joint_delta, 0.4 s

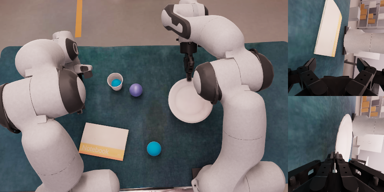R joints 6 48 0 -83 5 71 49, 454 -184 97, -87 0 -50, -50 0 87, 3. L joints 10 31 -1 -115 0 84 45, 328 299 100, -87 -15 -47, -46 -8 88, 85. Camera 29 45 1151, 31 -2 -95, -6 -100 0

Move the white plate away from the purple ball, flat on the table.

R446418476339555583522497 L493421453387468585595501
